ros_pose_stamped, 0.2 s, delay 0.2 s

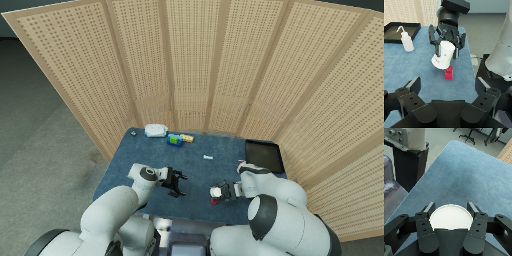R 260 -163 150, 0 86 -51, 92 19 33, 51. L 256 9 226, 2 -86 -50, -100 -1 -1, 85. Camera -104 -22 1148, 66 2 -75, 7 -100 3
right_pose: {position: {x: 0.2604, y: -0.1630, z: 0.1503}, orientation: {x: -0.482, y: -0.723, z: -0.413, w: 0.272}}
right_gripper: {position: 0.0507}
left_pose: {position: {x: 0.2562, y: 0.0094, z: 0.2259}, orientation: {x: 0.615, y: -0.610, z: 0.358, w: 0.347}}
left_gripper: {position: 0.0847}

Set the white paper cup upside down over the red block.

right_pose: {position: {x: 0.2546, y: -0.1628, z: 0.1463}, orientation: {x: -0.608, y: -0.617, z: -0.350, w: 0.356}}
right_gripper: {position: 0.0508}
left_pose: {position: {x: 0.2514, y: 0.0103, z: 0.2210}, orientation: {x: 0.619, y: -0.606, z: 0.357, w: 0.349}}
left_gripper: {position: 0.0845}
